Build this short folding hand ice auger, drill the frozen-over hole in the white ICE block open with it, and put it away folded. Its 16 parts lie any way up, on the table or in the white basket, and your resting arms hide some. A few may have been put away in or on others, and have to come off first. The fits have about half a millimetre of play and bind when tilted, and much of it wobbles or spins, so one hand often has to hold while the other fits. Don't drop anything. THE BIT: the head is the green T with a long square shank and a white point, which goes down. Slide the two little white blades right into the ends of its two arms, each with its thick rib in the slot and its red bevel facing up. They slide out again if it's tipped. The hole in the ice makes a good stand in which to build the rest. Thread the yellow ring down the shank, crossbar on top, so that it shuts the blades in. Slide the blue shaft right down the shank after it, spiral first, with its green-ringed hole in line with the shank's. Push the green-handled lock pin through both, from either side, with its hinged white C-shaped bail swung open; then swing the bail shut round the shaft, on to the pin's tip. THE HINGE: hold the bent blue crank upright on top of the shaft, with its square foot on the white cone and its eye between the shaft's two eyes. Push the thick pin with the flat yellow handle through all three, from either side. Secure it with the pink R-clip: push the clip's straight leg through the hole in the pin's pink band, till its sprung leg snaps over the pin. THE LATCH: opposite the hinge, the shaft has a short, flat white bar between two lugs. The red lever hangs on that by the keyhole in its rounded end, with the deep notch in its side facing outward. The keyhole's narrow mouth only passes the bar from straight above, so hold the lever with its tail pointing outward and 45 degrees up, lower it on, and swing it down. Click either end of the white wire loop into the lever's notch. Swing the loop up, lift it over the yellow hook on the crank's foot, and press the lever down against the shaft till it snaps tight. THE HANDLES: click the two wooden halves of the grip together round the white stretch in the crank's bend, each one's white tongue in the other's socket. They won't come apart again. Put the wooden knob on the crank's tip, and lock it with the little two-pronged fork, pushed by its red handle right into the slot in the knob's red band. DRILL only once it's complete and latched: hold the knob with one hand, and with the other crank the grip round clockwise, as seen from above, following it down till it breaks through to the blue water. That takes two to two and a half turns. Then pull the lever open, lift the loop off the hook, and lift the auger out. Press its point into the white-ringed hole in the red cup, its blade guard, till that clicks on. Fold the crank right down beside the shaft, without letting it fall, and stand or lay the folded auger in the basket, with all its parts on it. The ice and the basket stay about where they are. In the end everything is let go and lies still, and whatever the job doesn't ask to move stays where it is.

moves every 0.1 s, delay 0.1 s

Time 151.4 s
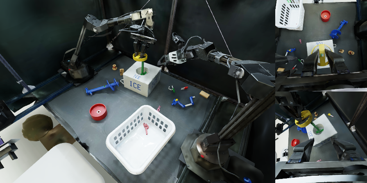C547 R536617408435561546574539554059 L504610414470583453419504558019

L505501511
L504503507
L503504506500501499490
L503505506
L503506507
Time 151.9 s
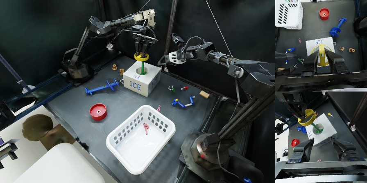C547 R536618409435561546575539554059 L506612417469583453420504560019

L502505506500501500490
L501504506
L501501505
L500498505
L500498505
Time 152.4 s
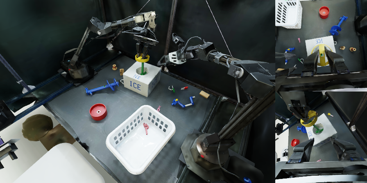C547 R536618409435561546575539554059 L507614417469583454421504561019

L500497505
L500497505
L500497504
L500499502
hold
hold
